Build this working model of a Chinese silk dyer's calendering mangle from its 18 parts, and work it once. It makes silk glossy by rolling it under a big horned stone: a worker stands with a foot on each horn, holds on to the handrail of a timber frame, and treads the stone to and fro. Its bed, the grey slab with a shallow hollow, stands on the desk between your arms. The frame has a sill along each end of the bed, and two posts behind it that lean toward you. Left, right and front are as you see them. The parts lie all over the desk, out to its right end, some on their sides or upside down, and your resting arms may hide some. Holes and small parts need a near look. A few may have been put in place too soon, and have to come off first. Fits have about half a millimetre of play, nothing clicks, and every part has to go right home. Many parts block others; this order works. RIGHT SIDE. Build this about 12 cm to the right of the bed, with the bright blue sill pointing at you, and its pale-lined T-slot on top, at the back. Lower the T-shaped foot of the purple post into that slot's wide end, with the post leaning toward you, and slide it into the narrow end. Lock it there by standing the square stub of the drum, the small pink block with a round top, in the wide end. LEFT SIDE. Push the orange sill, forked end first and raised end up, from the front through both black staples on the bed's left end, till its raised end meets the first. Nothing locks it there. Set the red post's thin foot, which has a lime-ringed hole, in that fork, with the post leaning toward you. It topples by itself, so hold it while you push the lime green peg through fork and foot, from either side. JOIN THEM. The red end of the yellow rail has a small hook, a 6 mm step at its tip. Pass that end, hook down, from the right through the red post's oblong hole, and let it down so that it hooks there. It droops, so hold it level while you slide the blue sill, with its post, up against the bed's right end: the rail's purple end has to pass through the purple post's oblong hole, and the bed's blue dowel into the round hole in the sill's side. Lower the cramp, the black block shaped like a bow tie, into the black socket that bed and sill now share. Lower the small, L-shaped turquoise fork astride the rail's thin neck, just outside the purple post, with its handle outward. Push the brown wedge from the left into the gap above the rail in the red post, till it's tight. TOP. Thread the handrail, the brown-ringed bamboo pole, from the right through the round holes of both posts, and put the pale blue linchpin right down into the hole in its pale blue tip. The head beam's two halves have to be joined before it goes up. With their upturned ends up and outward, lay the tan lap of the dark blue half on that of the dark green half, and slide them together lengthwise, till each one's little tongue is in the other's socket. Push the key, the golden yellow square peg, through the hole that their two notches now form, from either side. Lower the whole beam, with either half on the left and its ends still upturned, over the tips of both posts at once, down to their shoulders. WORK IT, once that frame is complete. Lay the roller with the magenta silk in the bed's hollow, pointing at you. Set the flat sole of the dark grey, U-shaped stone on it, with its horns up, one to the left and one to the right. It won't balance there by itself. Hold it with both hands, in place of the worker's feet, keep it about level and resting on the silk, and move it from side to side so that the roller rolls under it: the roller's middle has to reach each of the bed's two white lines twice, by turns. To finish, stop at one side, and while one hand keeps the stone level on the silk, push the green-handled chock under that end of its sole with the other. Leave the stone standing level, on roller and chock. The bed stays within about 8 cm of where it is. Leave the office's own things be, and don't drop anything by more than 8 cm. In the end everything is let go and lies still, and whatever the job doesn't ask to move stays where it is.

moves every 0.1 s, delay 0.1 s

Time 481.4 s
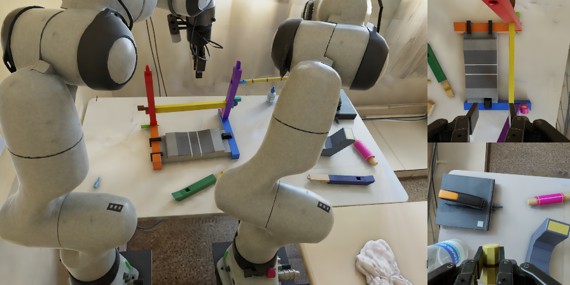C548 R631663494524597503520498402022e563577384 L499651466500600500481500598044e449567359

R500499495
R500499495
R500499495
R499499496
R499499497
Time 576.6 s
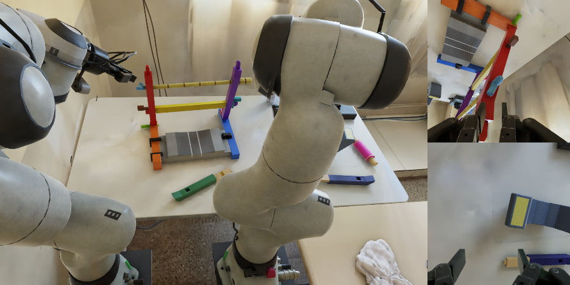C548 R587687444525597498595475516071e547559347 L447647452554569548434499575025e433559312

R531514482494472494500
R530516482494472494500
R530517483493473494500
R530518484493473494500
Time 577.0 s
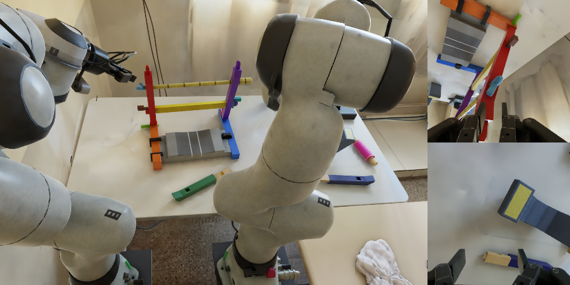C548 R596691438531595499586473543071e549559347 L447647452554569548434499575025e433559312

R530520485492473494500
R531521486491473494500
R531523486491473495500
R531523486490473495500
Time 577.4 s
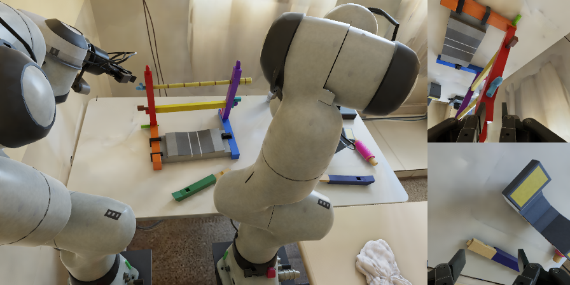C548 R604696432536593499570473566071e550559348 L447647452554569548434499575025e433559312

R531524486490473495500
R530524486489473495500
R530524486489473495500
R529524486489474496500
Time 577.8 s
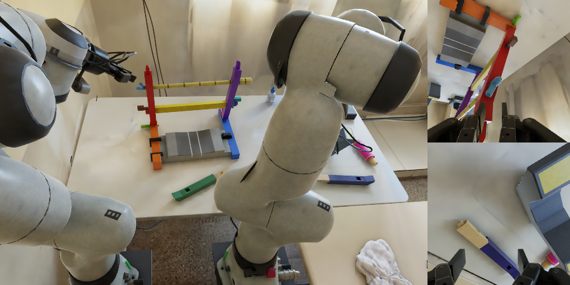C548 R613702426542591499549478584071e554560351 L447647452554569548434499575025e433559312

R530524486489474496500
R528522487489475496500
R526520490490478496500
R523517494491481497500
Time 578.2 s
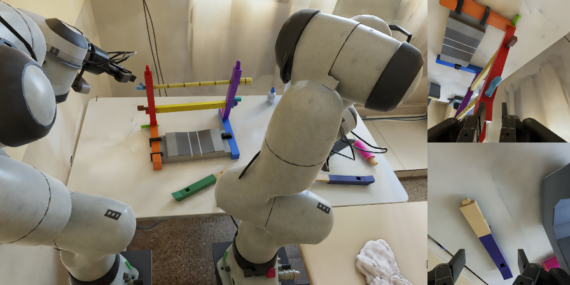C548 R620708420546589499527487596071e557561355 L447647452554569548434499575025e433559312

R518512499494486498500
R516511501495488498500
R515510501496489498500
R514509500496490499500
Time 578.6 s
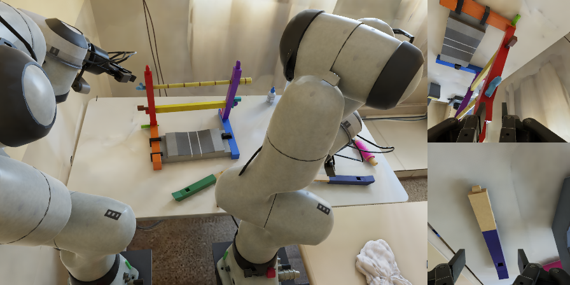C548 R624711418548588499514494599071e559563358 L447647452554569548434499575025e433559312

R514510500496490499500
R513509500496491499500
R513509500497491499500
R513509500497491499500
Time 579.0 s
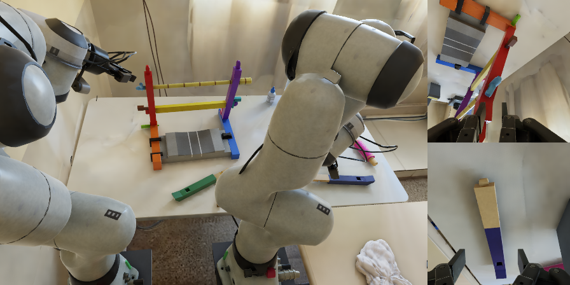C548 R627712416550587499507497600071e561563360 L447647452554569548434499575025e433559312

R511508501498493500500
R509507502498495500500
R507505503499496500500
R506505504499496500500
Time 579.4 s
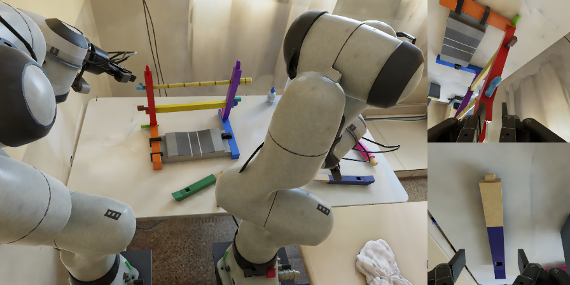C548 R628713416550586499503499600071e561564361 L447647452554569548434499575024e433559312

R505504504500496500500
R505504504500496500500
R505504503
R504503502
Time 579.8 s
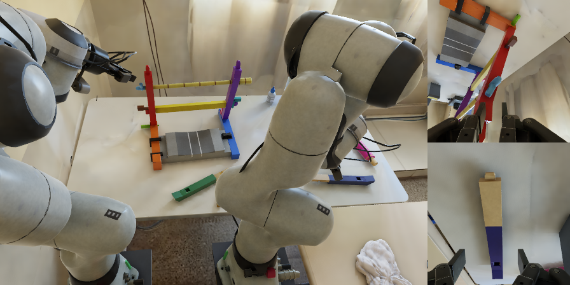C548 R629714416550586500500500600071e562564362 L447647452554569548434499575024e433559312

R502502501
hold
hold
hold
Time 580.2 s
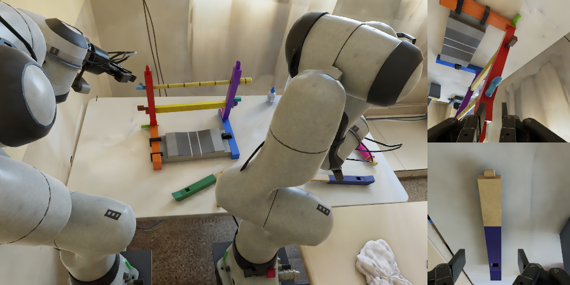C548 R630715417550587500499500600071e563565363 L447647452554569548434499575024e433559312

hold
hold
hold
hold
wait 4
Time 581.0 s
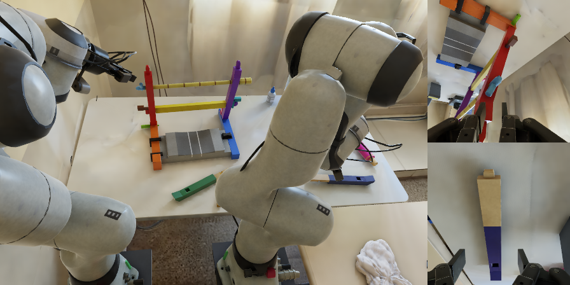C548 R630715417550587500499500600071e563565363 L447647452554569548434499575024e433559312

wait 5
R504508500
R509516500
R512522500
R512523501
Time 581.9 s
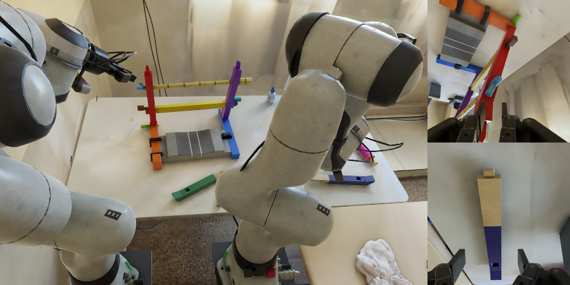C548 R630715416551586501499499600071e563565363 L447647452554569548434499575024e433559312

R513525502
R513524504
R512523504
R511521504
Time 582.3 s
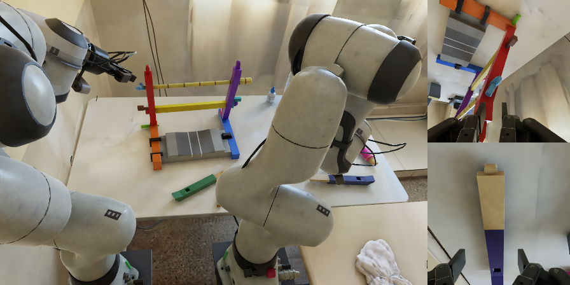C548 R633719416551586501500499600071e566568367 L447647452554569548434499575024e433559312

R510519504
R509518504
R509518503
R508518503
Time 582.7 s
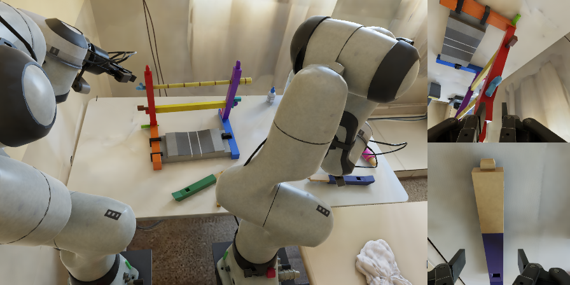C548 R634722416551586501500499600071e567570370 L447647452554569548434499575024e433559312

R507516503
R506513503
R505511503
R504510503
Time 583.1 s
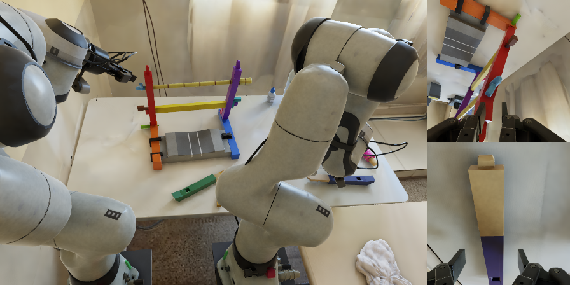C548 R635724416551586501500499600071e569571372 L447647452554569548434499575024e433559312

R503509502
R503509502
R503509502
R503507502
R502504501
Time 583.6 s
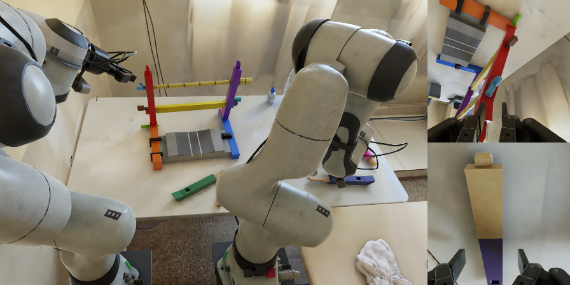C548 R636726416550586501500499600071e569572373 L447647452554569548434499575024e433559312

hold
hold
R499497500
R499497500
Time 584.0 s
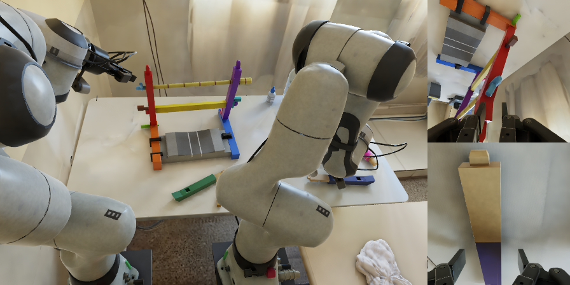C548 R637727417550587500500500600071e570573375 L447647452554569548434499575024e433559312

R499497500
R499497500
R499497500
R499497500
R499497500
R499497500
R499497500
R499497500
R499497500
R499497499
R499498499
R498499498
R498500498499500500460
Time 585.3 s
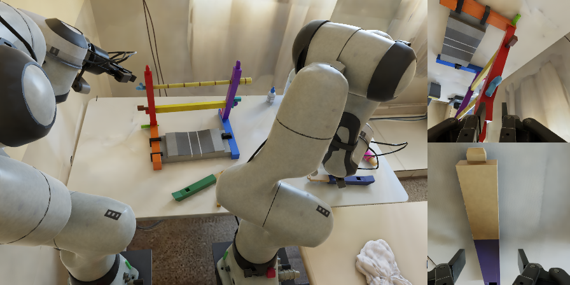C548 R637726417550586501500499600071e570573375 L447647452554569548434499575024e433559312

R498501497499500500460
R498500498499500500460
R499500499499500500460
R500499499500500500462
